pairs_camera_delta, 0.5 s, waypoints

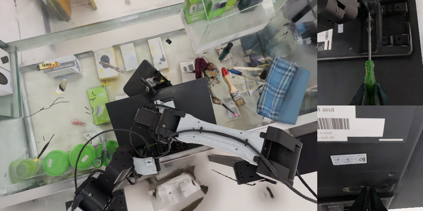R 50 94 780, 9 18 98, 96 -29 -4, 4. L -52 146 737, 47 -35 81, 24 94 26, 10. Camera 842, 0 -19 -98

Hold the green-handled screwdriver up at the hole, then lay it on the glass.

R: position x=+26 y=-5 z=-6 rotation rx=+0.2 ry=-0.5 rz=+0.4 grip=-3 | L: position x=+0 y=+0 z=+0 rotation rx=+0.0 ry=+0.1 rz=+0.1 grip=-10
